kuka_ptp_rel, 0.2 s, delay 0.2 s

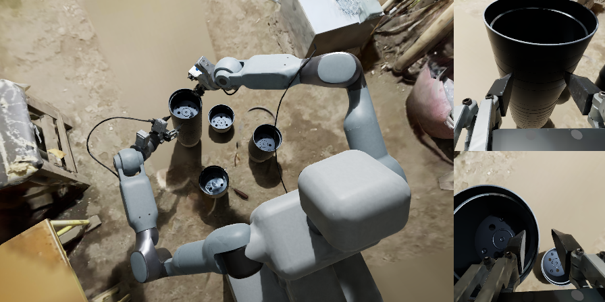R joints 43 86 -94 68 136 -31 15, 648 140 421, 39 36 -85, 61 -79 -5, 34. L joints 50 -39 -21 -87 -27 22 55, 563 259 381, 53 -69 -50, -79 -61 0, 61. Camera 51 230 1502, 26 -11 -96, -36 -93 0

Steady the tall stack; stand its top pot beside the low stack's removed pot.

R: PTP_REL {A1 -0.79, A2 -0.37, A3 1.21, A4 -0.08, A5 -0.96, A6 -0.52, A7 0.61}
R: GRIP(33.7)
L: PTP_REL {A1 -0.13, A2 -0.10, A3 0.11, A4 0.08, A5 0.08, A6 -0.02, A7 -0.01}
L: GRIP(60.3)
